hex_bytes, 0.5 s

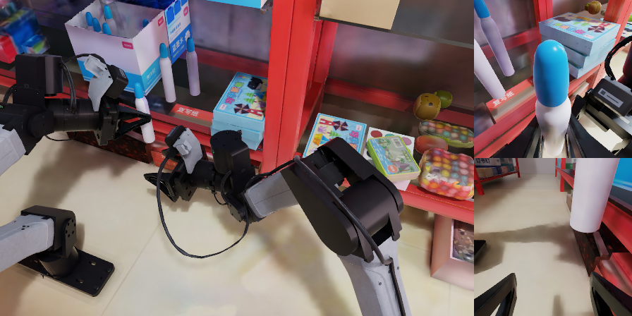R -161 614 542, -91 17 38, 38 -2 92, 68. L -182 501 574, 83 36 43, 45 2 -89, 22. Camera 736, 0 74 68, 100 0 0

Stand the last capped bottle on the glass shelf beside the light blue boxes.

8007FC7FA8008008004D2A4386599BA5D7E671CFFF
